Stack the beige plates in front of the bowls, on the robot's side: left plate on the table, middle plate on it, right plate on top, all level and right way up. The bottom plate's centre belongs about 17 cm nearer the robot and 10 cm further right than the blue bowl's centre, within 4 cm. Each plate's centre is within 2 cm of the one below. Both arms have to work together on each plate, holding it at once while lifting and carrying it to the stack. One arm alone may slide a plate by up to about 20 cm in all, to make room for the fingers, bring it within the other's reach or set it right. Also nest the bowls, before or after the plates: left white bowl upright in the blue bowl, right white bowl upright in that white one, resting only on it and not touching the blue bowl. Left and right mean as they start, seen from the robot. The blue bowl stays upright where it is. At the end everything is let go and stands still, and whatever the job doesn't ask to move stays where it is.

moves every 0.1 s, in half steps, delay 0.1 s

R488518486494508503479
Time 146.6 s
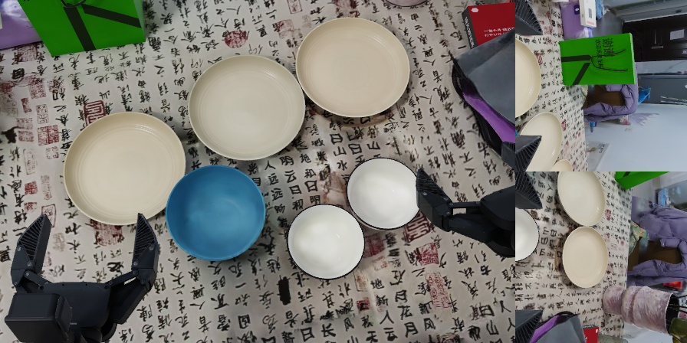C570 R562665317476559577595499530108e610650201 L451662301500524597600501500108e454640154

R473536473489514507479
R456544462486516512460e465508476
R459550457482518512467e473502473
R466546464485512508479
R464542465487514508476
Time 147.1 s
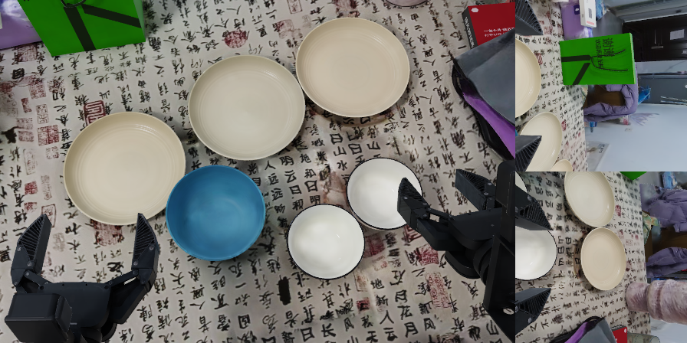C570 R556674310482565574598508516067e603651197 L451662301500524597600501500108e454640154

R463548459485518508482
R462542463487514510488e496494483
R466544464487514510486e509492489
R468548462485512506489
R466544464485512506492
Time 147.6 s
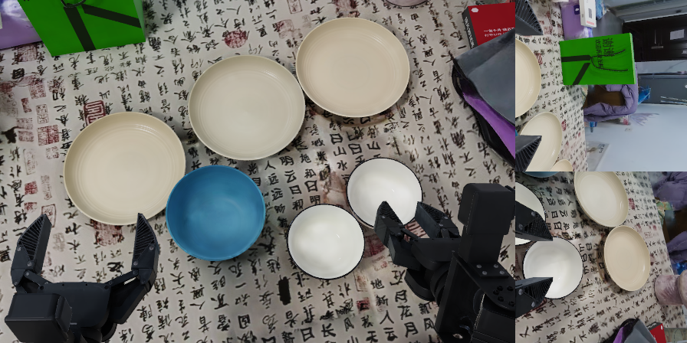C570 R547686301488572568599517499040e598651192 L451662301500524597600501500108e454640154

R480524480491508505500e508498503
R484520482493506505492e527496509
R486522484494506503493
R482520482494506503495
R488516484494506501500e517500510
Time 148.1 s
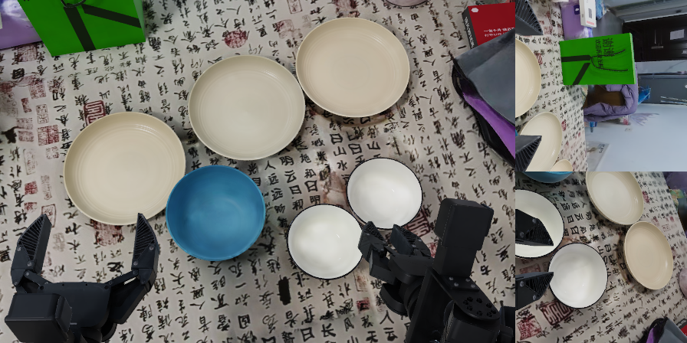C570 R543691296490576564597521490032e597651191 L451662301500524597600501500108e454640154

R490516487496504502500e530498518
R489512493498502502500
R491510491
R493510493496502502500e514500514
R493512491496504502500e520500519
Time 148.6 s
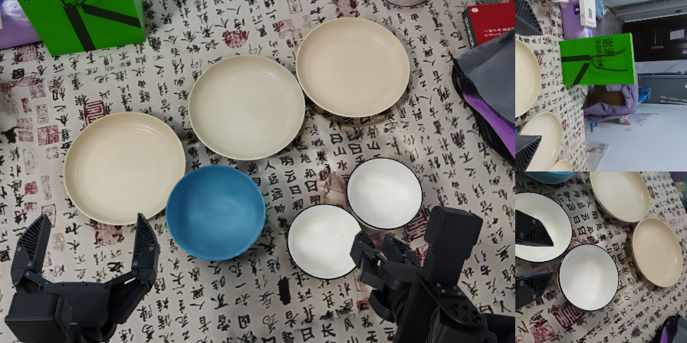C570 R541694294491578562597522486032e599651192 L451662301500524597600501500108e454640154

R495508495
R495504495
hold
hold
hold
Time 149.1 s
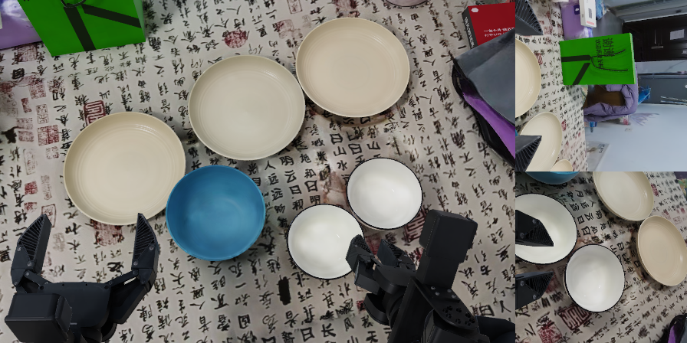C570 R540695293491579561596522485032e601651194 L451662301500524597600501500108e454640154

R497518506
R495532509
R493530509
R493524509e513504522
R495520507e517502524
R497516506
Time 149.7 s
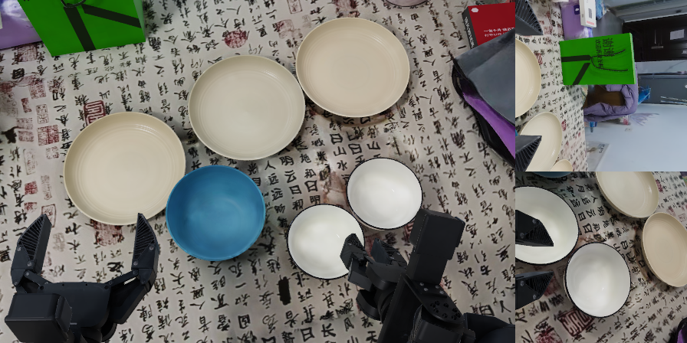C570 R539702295492579561596522485032e602652196 L451662301500524597600501500108e454640154

R496512503
R497512506
R495512505
R495512505e508502515
R496508503e512500516
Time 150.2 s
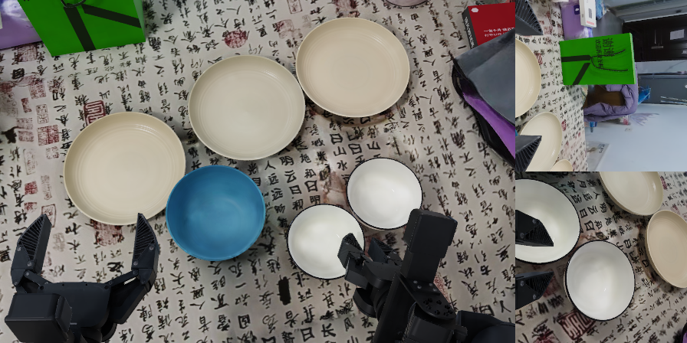C570 R538705296492579561596522485032e603652198 L451662301500524597600501500108e454640154

R500504502500500500469
R498502500498500502469
R498502500498500500479
hold
hold
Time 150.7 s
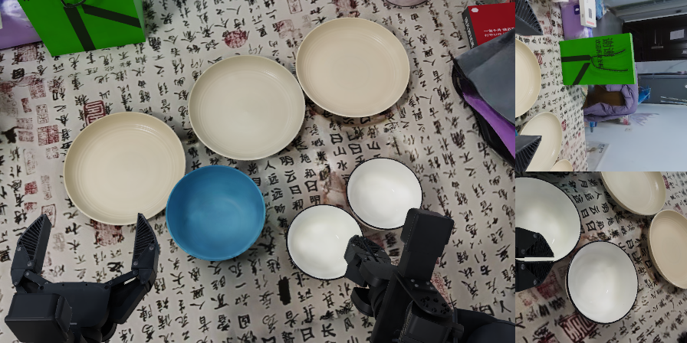C570 R538706296492579561596522485005e603652200 L451662301500524597600501500108e454640154

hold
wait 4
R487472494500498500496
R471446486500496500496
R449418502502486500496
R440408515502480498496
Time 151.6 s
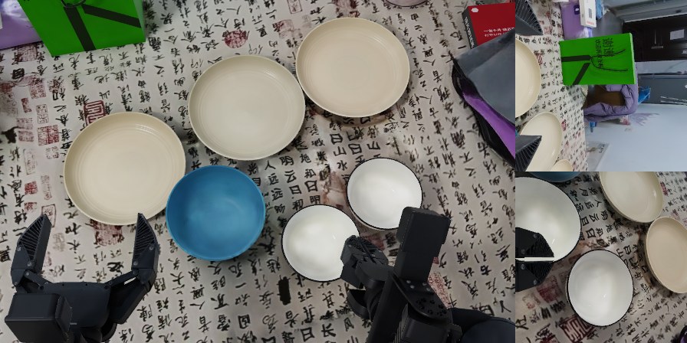C570 R533698294490580559597520489005e600654204 L451662301500524597600501500108e454640154

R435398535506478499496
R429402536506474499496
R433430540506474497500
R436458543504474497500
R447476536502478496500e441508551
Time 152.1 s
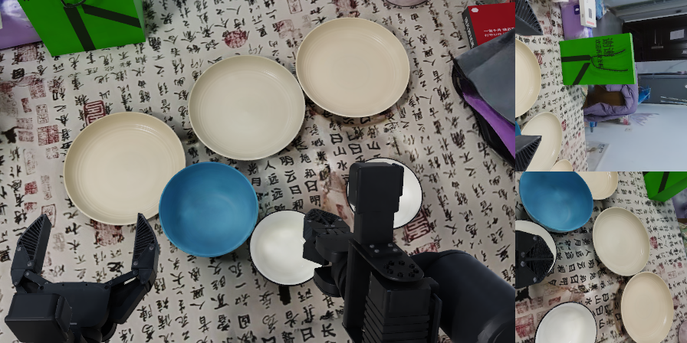C570 R518680300480579557598518510000e590660220 L451662301500524597600501500108e454640154

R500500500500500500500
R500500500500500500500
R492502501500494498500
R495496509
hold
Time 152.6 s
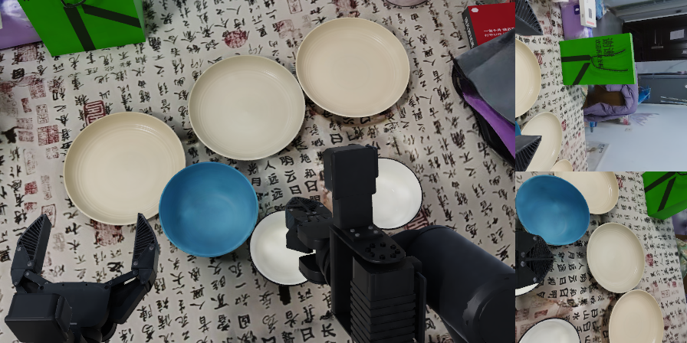C570 R513677303477578557597516517000e583661224 L451662301500524597600501500108e454640154

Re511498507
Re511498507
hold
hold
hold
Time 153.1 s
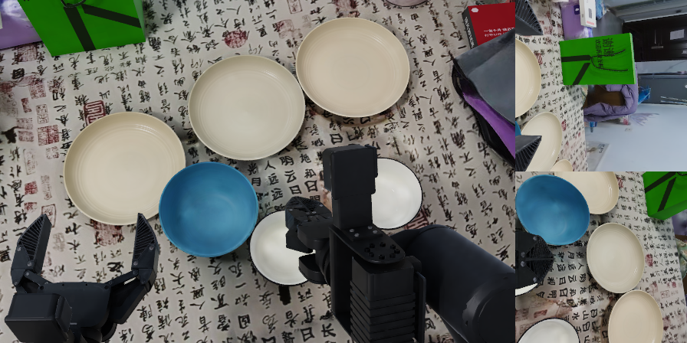C570 R513677303477578557597516517000e585660224 L451662301500524597600501500108e454640154

R517526494498492502521
R534548488496484503521
R552560488496484502526
R552560488498484504515e604468486
R550556490498486502508e596466487
R535554494498490500500
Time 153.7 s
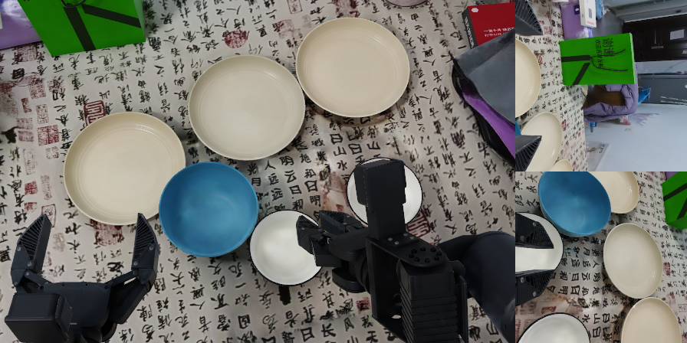C570 R522691300464579551592522532029e603656221 L451662301500524597600501500108e454640154

R518550498498494500500
R512546497498494500500
R506530497
R500524498
R494522501
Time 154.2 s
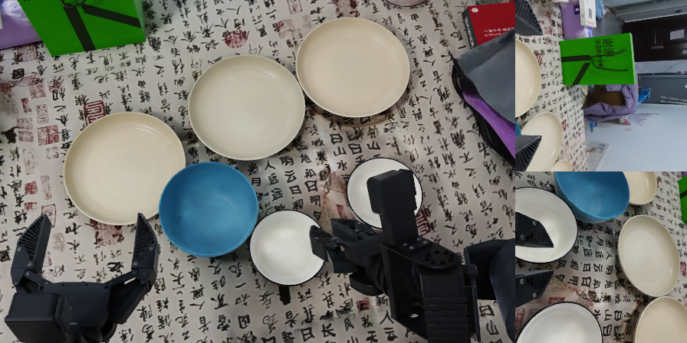C570 R524700301462579549591522535029e610653220 L451662301500524597600501500108e454640154

R494520501
R494514503
R494510503
R494510501
R494510503
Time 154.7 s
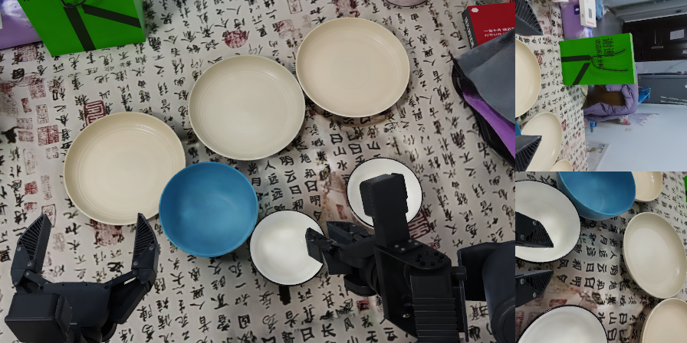C570 R523704301462579548591522535029e610653220 L451662301500524597600501500108e454640154

R494512503
R496506503
R496502500500500500472
R498498502500500502472
R500498502500500500481
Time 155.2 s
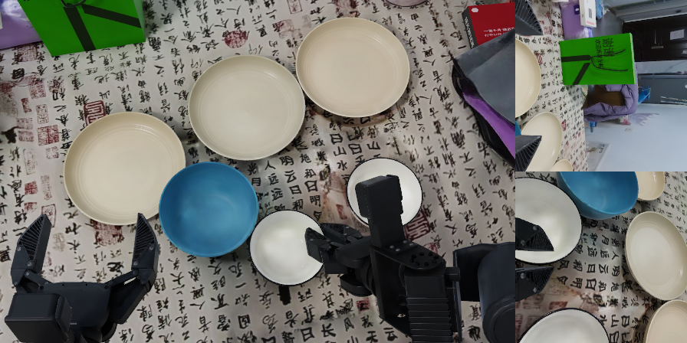C570 R522706301462579548591522535005e609653220 L451662301500524597600501500108e454640154

hold
R500498504
R498498502
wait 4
R513476495
R527454491
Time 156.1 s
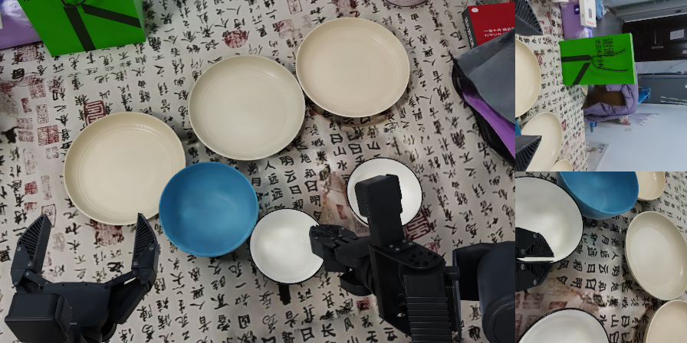C570 R523704301462579548591522535005e608654221 L451662301500524597600501500108e454640154

R512430503502498498496
R486416512502498496496
R456408529506496497496
R443414537506496497496
R433444534504494497496
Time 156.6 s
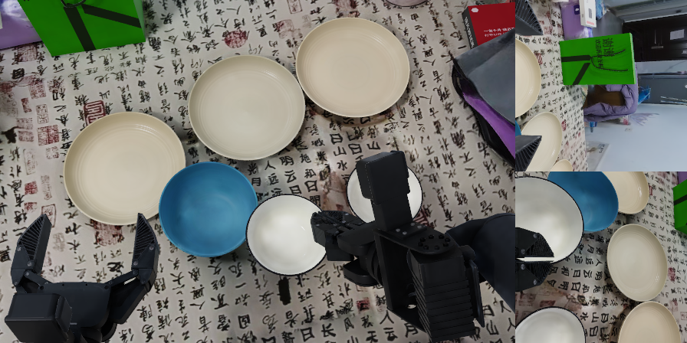C570 R519685303465580548591518537005e602656230 L451662301500524597600501500108e454640154

R429468534504494497496
R438482527502494496496
R437494525502494496496e470490565
R436508527502496496496e476486566
R445514524503494494496
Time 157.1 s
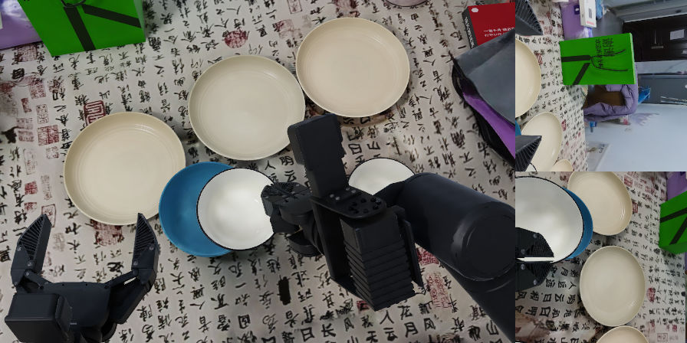C570 R502682311465580549590514541005e589656245 L451662301500524597600501500108e454640154

R451530520500496496496
R456542517500496496496
R464546512e493490527
R477526505e507488527
R495526505
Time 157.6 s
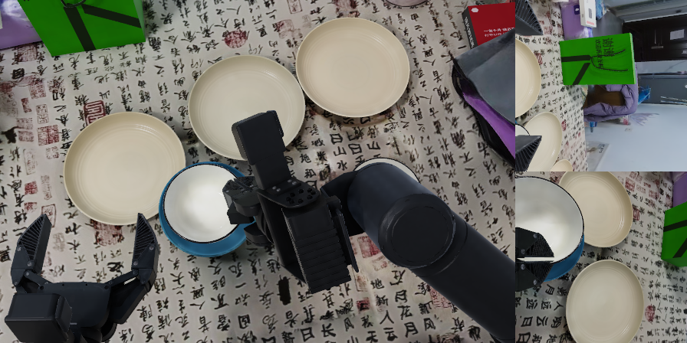C570 R492690315466581549589511543005e584655252 L451662301500524597600501500108e454640154

R498530504
R500534500
R500530498
R500526496e513494510
R500520498e514492514
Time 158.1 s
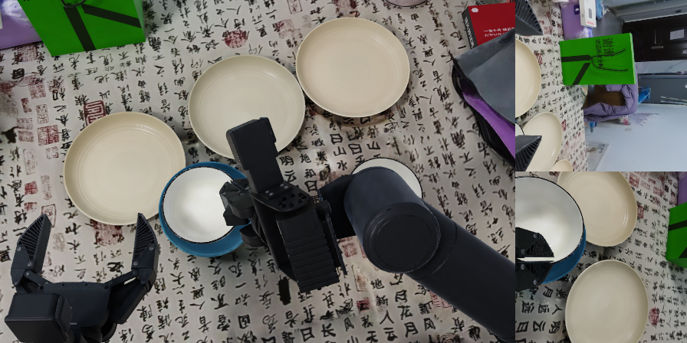C570 R491695315466580549589511543005e585654253 L451662301500524597600501500108e454640154

R500516500
R500514500500498498496
R502516500
R502514502
R502510502500500500514
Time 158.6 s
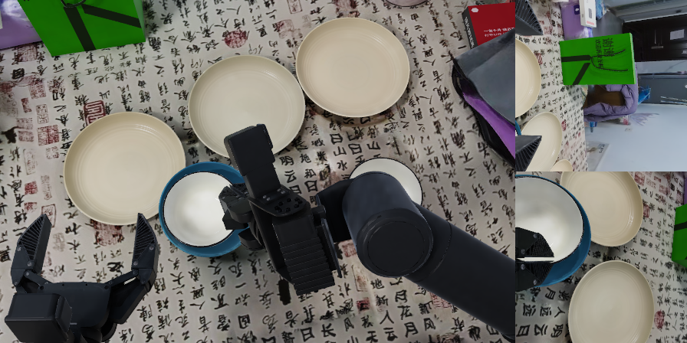C570 R491699315466581549589511544005e587653254 L451662301500524597600501500108e454640154

R502506500500500500508
R502504498500500498506
R502504498e505496507
R502504498e505496507
R504504500
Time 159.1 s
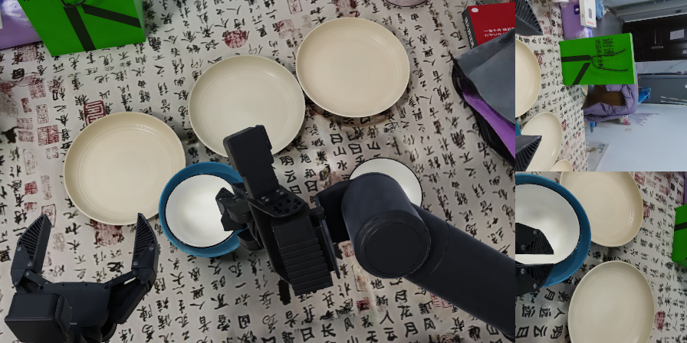C570 R491699315466580549589510544012e587653255 L451662301500524597600501500108e454640154

hold
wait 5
R508470501
R514440502
R539452511502504504500
R561484511501506506500
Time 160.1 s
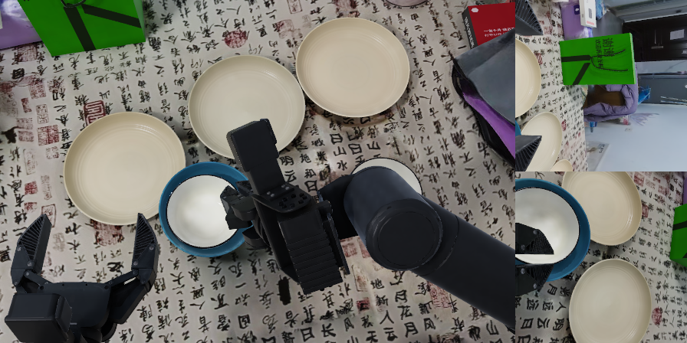C570 R494692316466580549589511544012e590652255 L451662301500524597600501500108e454640154

R576506505500506504500
R548502500
R550502500498504502507
R561500499498504504507
R576502505500506502505
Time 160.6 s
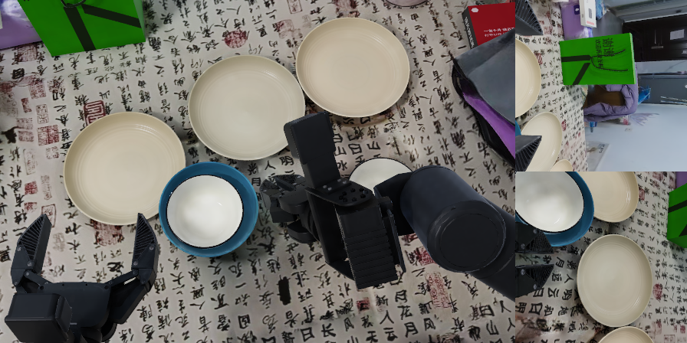C570 R510693316466580549591513540017e603649251 L451662301500524597600501500108e454640154

R548502502
R548502500500504502500
R561500499499504506500
R576504503498506504500
R550504502e533486476
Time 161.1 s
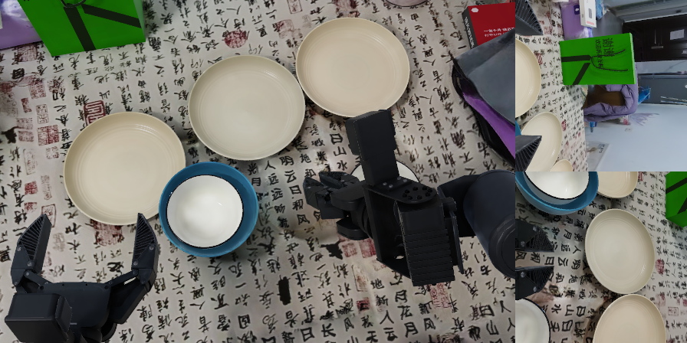C570 R524694317466580550592516537018e616645246 L451662301500524597600501500108e454640154

R550502502500504502508e531486474
R561500499500504504508
R578504503500506502505
R550502500
R550502500500504500500
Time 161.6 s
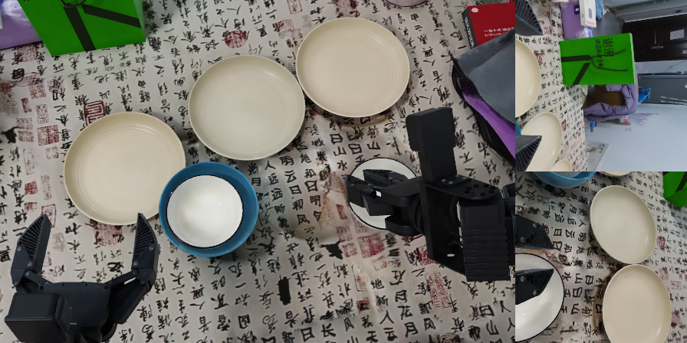C570 R539694318466579550592519533025e627638239 L451662301500524597600501500108e454640154

R561500499500504502500
R572504501498506502500
R551504498
R540502499500502500506
R536502498500502502506
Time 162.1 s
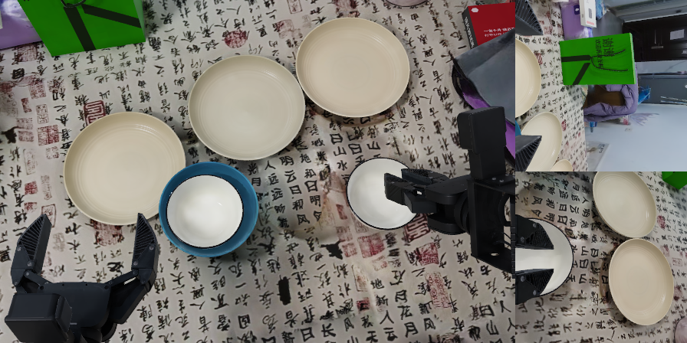C570 R553695318466579551593521530026e637629234 L451662301500524597600501500108e454640154

R538502501
R530502500500502500500
R524502501e508492485
R520502498498502502500e506494487
R516500500
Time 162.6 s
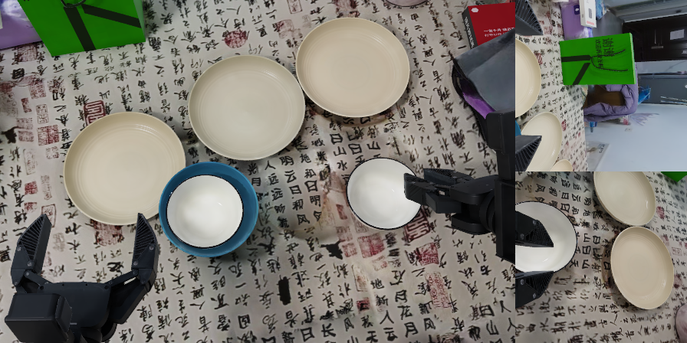C570 R560695318466579551593522528030e641623231 L451662301500524597600501500108e454640154

R516500500
R514500500
R514502502
R512502501
R508500501
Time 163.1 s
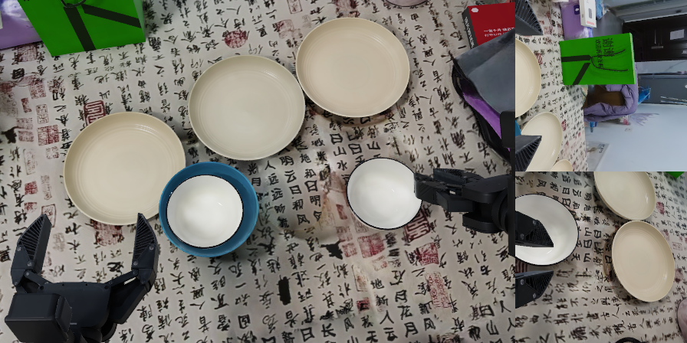C570 R563695318466579551594522528030e642622230 L451662301500524597600501500108e454640154

hold
hold
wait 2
R496516503
R491530507
R488532503
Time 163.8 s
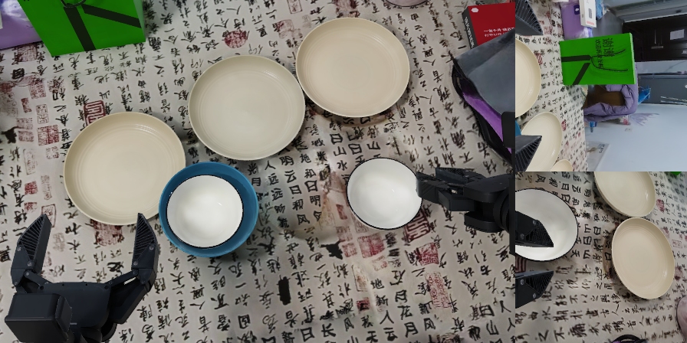C570 R563698319467579551594522528030e641623230 L451662301500524597600501500108e454640154

R487524505
R490520503
R492516503
R494514503
R494512501
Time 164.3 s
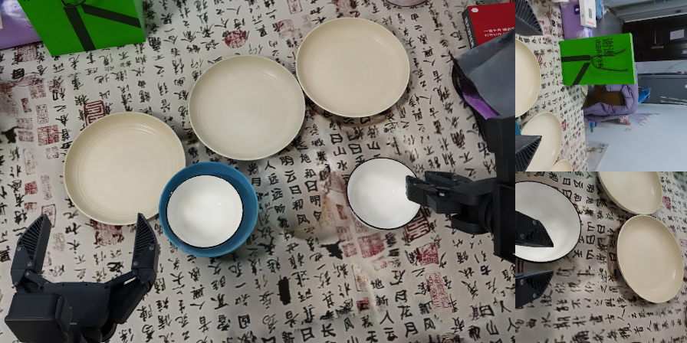C570 R561703320467579551594522527030e638627230 L451662301500524597600501500108e454640154

R494512501
R492512501
R494510501
R496506500500500502471
R498502500500502500471
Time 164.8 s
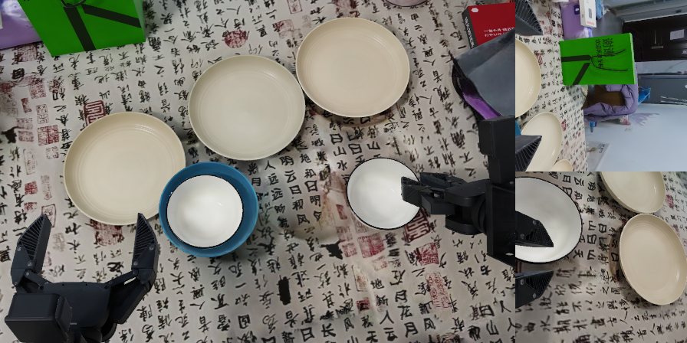C570 R561706320466579551594522527026e637629230 L451662301500524597600501500108e454640154

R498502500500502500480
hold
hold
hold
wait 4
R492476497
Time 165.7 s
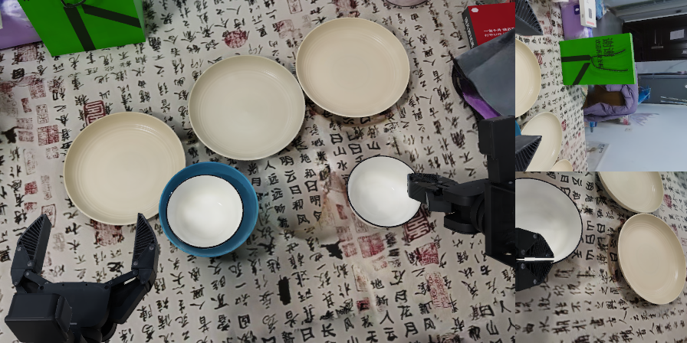C570 R560706321467579552594522527004e637630231 L451662301500524597600501500108e454640154

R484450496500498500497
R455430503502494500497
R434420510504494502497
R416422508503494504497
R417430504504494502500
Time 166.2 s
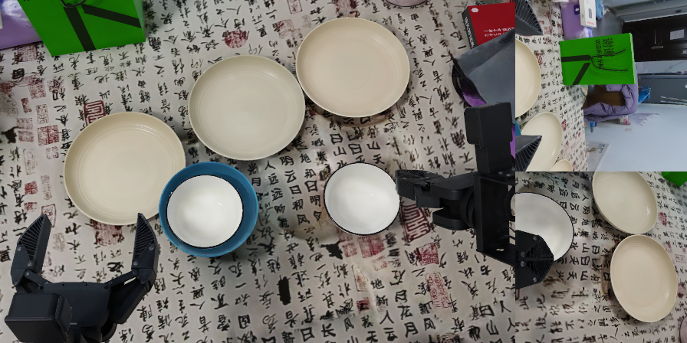C570 R549693318465580549593523529000e634631235 L451662301500524597600501500108e454640154

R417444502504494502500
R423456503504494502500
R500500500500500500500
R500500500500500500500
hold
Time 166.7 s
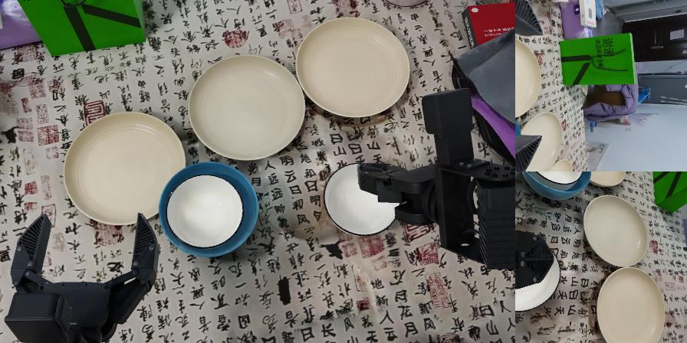C570 R538687318464580548592523532000e628637241 L451662301500524597600501500108e454640154

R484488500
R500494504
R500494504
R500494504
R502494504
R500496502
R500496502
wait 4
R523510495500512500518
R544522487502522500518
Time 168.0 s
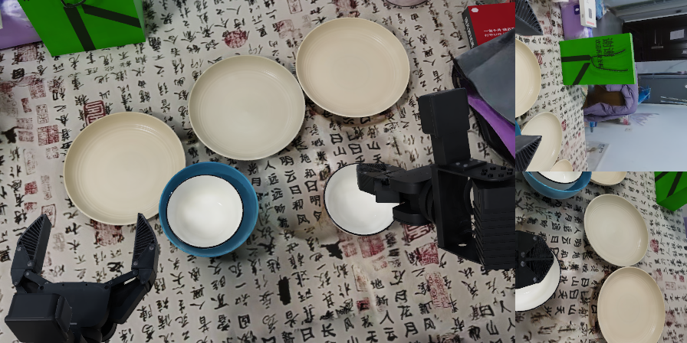C570 R539686318465579550593523529003e628637239 L451662301500524597600501500108e454640154

R559538475500528498523
R562542469500530500513
R546532473498522500507
R531540480496516500507
R525542493500516500506
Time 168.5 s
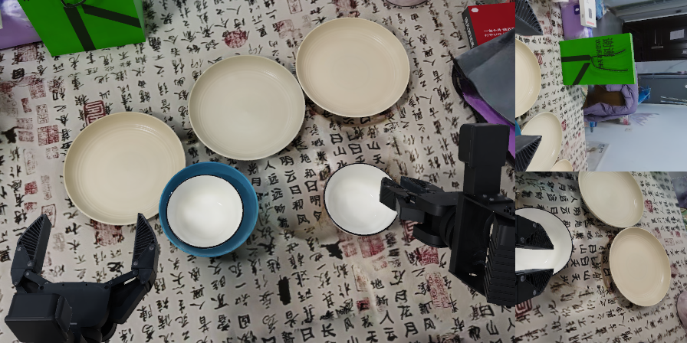C570 R550693315476578557597522509025e631637227 L451662301500524597600501500108e454640154

R522546488498514500505
R510530487498506500500
R499524494
R496526500
R494526501
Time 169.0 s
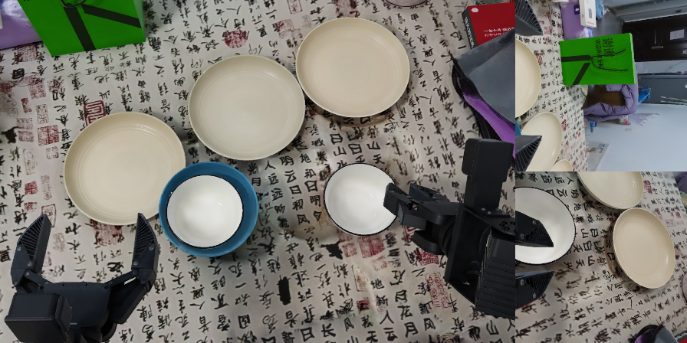C570 R554700314481578559597522502030e629639223 L451662301500524597600501500108e454640154

R496520503
R496516502
R496516502
R496516502
R496516502
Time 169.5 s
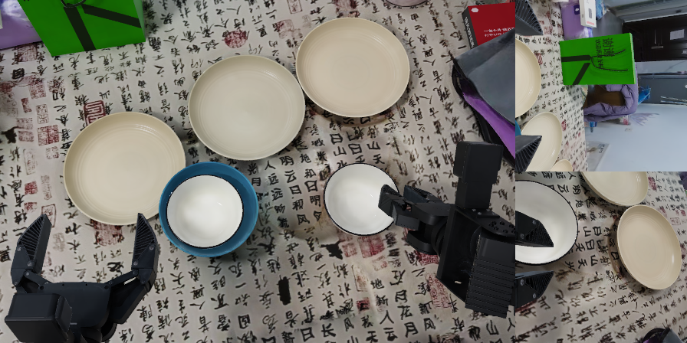C570 R553704315481578559597522502030e627641223 L451662301500524597600501500108e454640154

R496512502
R496508500498500500470
R498504498500500500470
R500504496500500500480
R500506496
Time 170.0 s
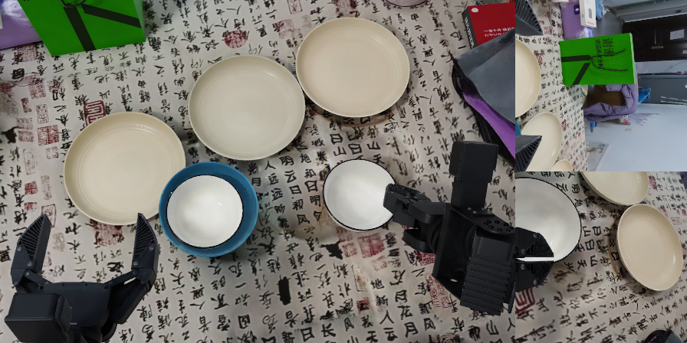C570 R552705316481578560597522502005e626642223 L451662301500524597600501500108e454640154

R498506496
R498506496
R498504496
R498504496
R498504496
R498504496
R500504496
R500504496
R500504496
R500504496
R500504496498500500514
R500504496498500500514
R500500500500500500512
R502496504502500500505
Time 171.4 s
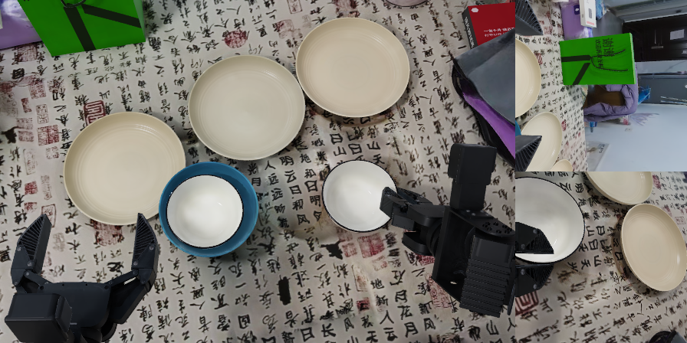C570 R552706315481579559597522502017e626642223 L451662301500524597600501500108e454640154

R502496504
R502496502
R500496502
hold
R499500508
R497500512
R495500511
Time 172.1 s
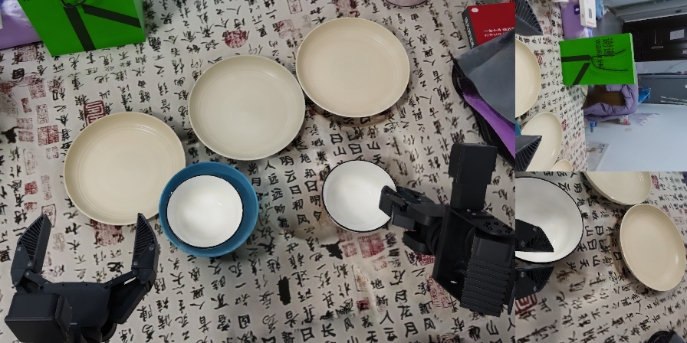C570 R552706316481578559597522502018e626642223 L451662301500524597600501500108e454640154

R495502505
hold
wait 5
R498502500
R498504500
R500502500500500500483
